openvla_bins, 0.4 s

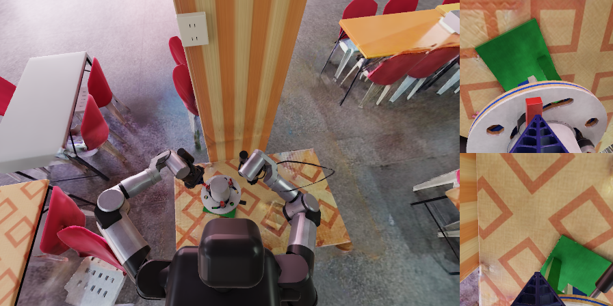R 101 121 1107, 8 24 97, 26 93 -25, 0. L -147 154 1096, 25 37 89, 54 -82 19, 0. Camera 1314, -2 -48 -88

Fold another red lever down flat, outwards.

115 129 120 122 120 131 0 128 128 128 128 128 128 0
